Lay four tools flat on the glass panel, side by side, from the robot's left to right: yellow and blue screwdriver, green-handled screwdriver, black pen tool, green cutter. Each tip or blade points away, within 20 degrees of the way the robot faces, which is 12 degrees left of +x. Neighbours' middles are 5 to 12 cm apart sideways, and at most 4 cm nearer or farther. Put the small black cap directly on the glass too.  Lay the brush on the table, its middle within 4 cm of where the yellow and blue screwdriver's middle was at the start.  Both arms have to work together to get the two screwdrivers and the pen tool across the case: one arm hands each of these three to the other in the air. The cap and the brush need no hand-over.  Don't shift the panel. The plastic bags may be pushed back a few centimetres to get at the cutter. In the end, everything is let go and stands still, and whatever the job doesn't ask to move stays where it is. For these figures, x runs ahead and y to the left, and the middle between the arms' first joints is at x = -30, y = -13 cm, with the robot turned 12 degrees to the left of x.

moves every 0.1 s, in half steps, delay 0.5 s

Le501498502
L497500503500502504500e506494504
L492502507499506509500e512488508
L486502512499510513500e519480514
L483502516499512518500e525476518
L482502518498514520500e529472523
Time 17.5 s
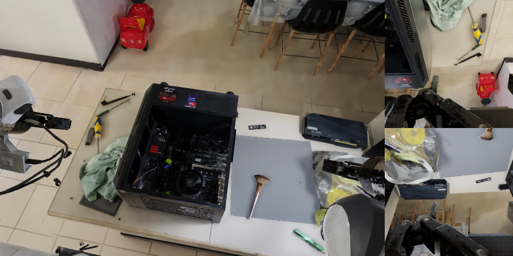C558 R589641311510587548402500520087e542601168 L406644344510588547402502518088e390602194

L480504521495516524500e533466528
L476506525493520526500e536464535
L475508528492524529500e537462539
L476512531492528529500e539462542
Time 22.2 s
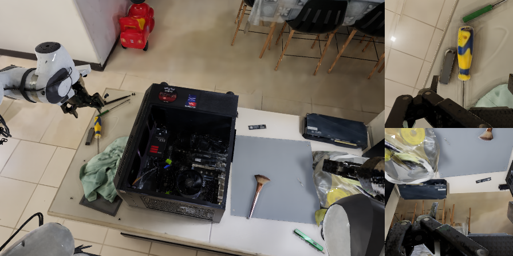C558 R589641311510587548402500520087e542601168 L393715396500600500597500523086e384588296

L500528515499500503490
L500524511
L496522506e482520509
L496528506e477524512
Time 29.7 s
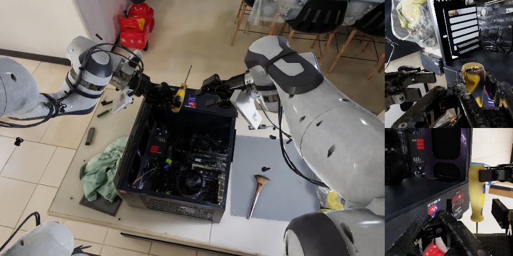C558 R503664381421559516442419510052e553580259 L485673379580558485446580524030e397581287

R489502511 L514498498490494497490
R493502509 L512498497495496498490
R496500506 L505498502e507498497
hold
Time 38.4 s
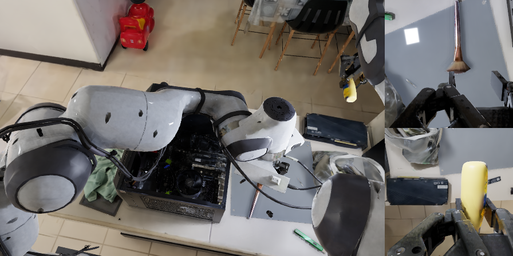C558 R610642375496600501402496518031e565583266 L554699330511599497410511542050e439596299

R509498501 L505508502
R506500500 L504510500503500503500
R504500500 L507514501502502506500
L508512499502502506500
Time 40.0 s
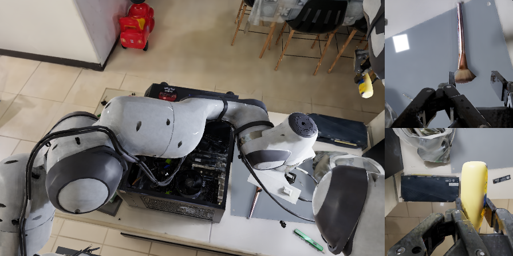C558 R618637375499600500402500518031e567585269 L559707328500600499410500544050e449604300

L499540492502496499493
L500554489500496500493
L500560489500496500491
L501558491
L498554490501496497492
L498554490499496498495
L500534496
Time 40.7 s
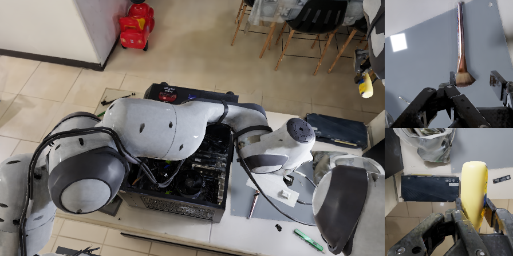C558 R618637375499600500402500518031e567585269 L559712327499600500410500543046e449605301

L501530497
L501528497502498499500
L500536496
L501524497
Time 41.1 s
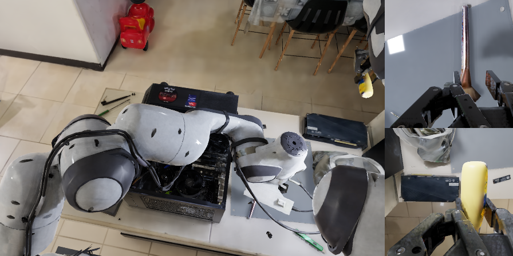C558 R618637375499600500402500518031e567585269 L558724325500600500408500540036e452608302

L501514502
L501514502
L501520497
L504518498
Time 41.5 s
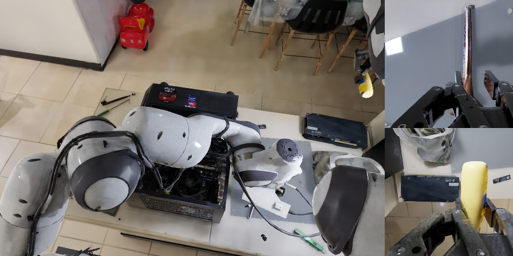C558 R618637375499600500402500518031e567585269 L558731324499600500408500539034e453611303

L503514501
L503508501
L502512499
L502512499
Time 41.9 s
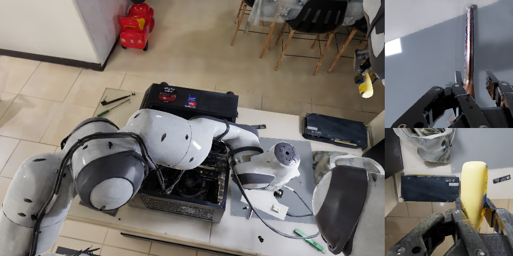C558 R618637375499600500402500518031e567585269 L558735324500600500408500539034e455613303

L502510499
L503504501
L503500501500500500466
L502500499500500500466
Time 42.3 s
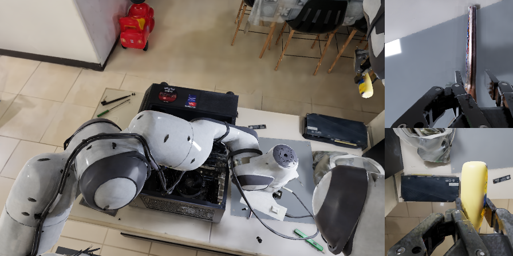C558 R618637375499600500402500518031e567585269 L558737324500600500408500539034e455614304

L502502499500500500469
L502502499500500500479
L501502502500500500486
L500502500500500500486
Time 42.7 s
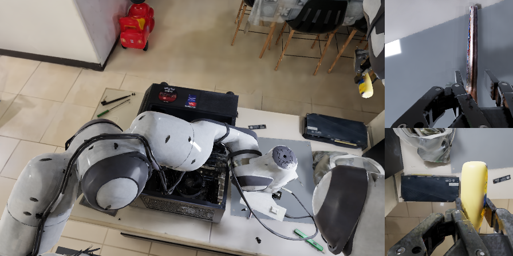C558 R618637375499600500402500518031e567585269 L558739324500600500408500539033e456615304

L500502500500500500486
hold
L499482503
L498462505
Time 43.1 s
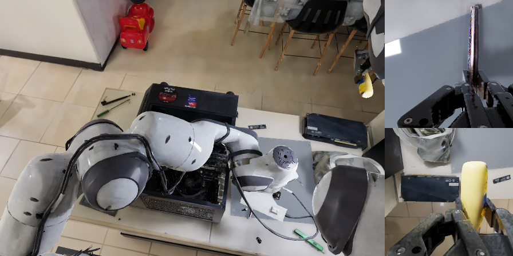C558 R618637375499600500402500518031e567585269 L558739324500600500408500539014e455614304

L495422524
L490396539
L484394556
L484404561
L486410562
L486404562
L485402560
L484406561
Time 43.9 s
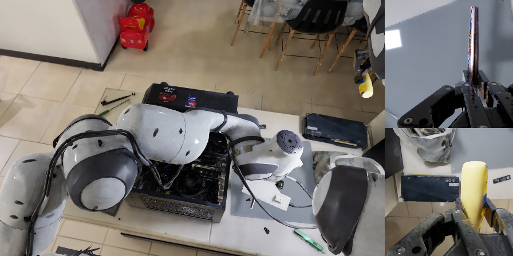C558 R618637375499600500402500518031e567585269 L557723331500600501408499539014e452609303

L475412562
L467416561
L454438547
L452456535
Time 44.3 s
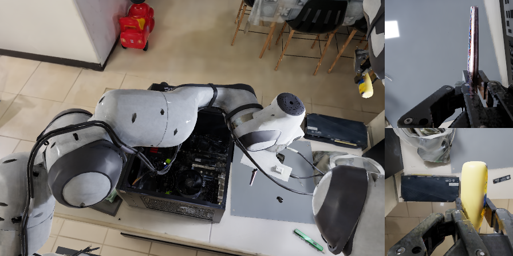C558 R618637375499600500402500518031e567585269 L554704345500600501408499539014e446604303

L456472524
L448478521
L438486517
L430490518
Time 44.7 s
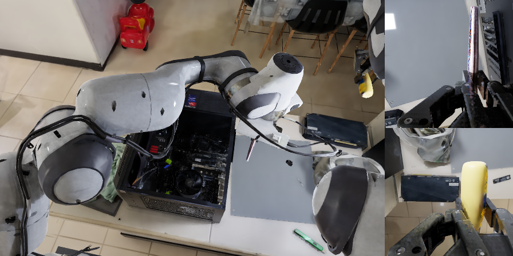C558 R618637375499600500402500518031e567585269 L548686359500600501408499539014e443602303

L455492512
L455496507
L447498508
L427498517
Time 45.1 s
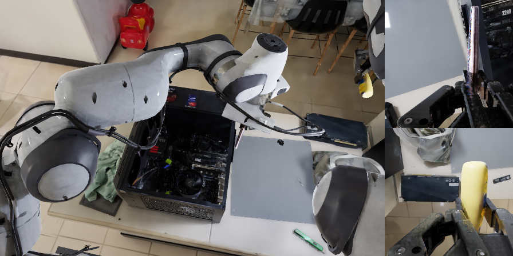C558 R618637375499600500402500518031e567585269 L538681366499600501408499539014e437598303

L450496510
L458498504
L449498508
L425496518
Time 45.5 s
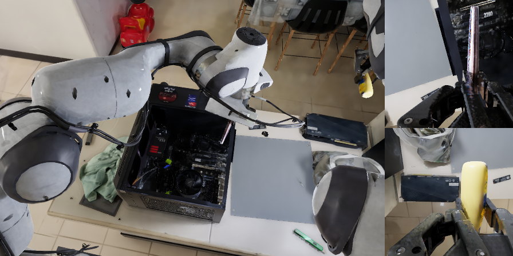C558 R618637375499600500402500518031e567585269 L527680369499600500408499539014e431593301

L448498510
L458500504
L451498507
L427496517
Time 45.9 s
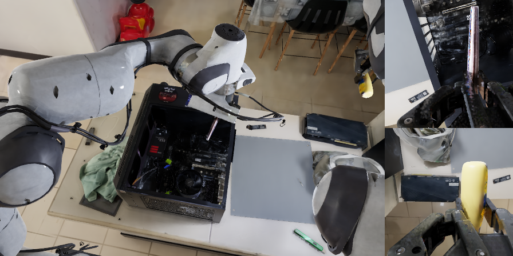C558 R618637375499600500402500518031e567585269 L516680373499600500408499539014e425589298

L451498511
L459500506
L448500510
L425498518
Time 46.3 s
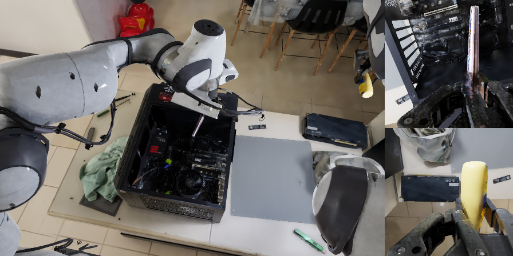C558 R618637375499600500402500518031e567585269 L504680376499600500408499539014e421586294

L450498510
L459500506
L450498510
L426498519
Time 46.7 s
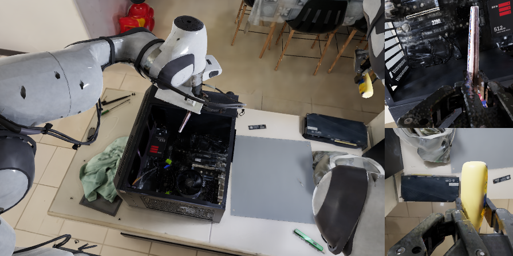C558 R618637375499600500402500518031e567585269 L493680380499600500408499539014e417583291

L453498511
L459500506499498498490
L450498510
L425498518
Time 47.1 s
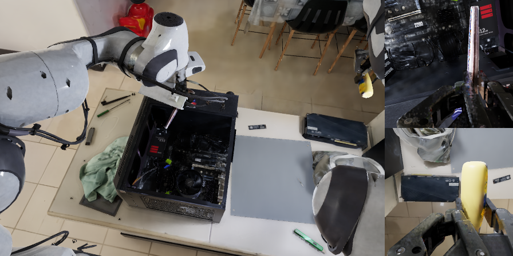C558 R618637375499600500402500518031e567585269 L481680383499600500408499539014e414581288

L453498511
L462500507
L450498510
L425498518
